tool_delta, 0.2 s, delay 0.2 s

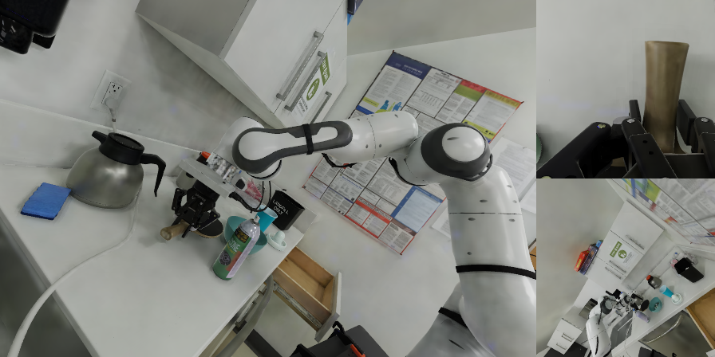R -72 319 535, -3 98 -21, -98 0 19, 35. Camera 381, 9 15 98, 85 -53 0

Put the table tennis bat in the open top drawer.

R498500492500498500465
